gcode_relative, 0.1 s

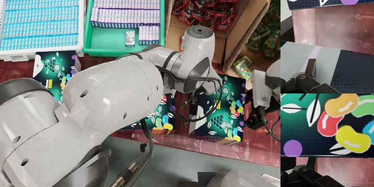R 280 -345 140, -14 42 -90, 95 -20 -24, 89. L 317 -173 142, -29 -14 -95, 95 -17 -26, 89. Camera 71 25 948, 34 0 -94, 1 -100 0

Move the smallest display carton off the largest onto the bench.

T1 G91 G1 X-3.8 Y-8.7 Z-7.2 A-0.1 B-0.1 C-1.0 S88.8
T2 G91 G1 X-0.9 Y-8.5 Z-6.6 A0.0 B-0.1 C-1.0 S88.8
